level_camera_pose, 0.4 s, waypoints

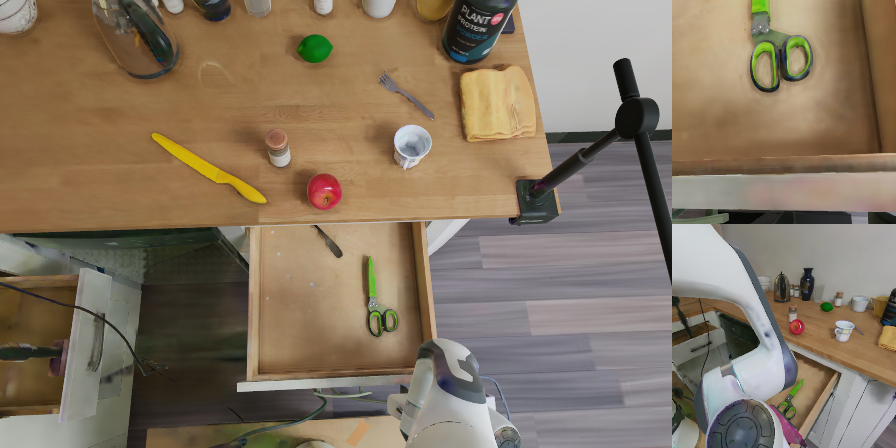R 197 1032 -72, -22 96 19, 97 22 2, 45. Camera 1456, 2 95 30, 100 -2 0
R549758232478596519597522502045

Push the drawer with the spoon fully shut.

R550760252480593530598519504046
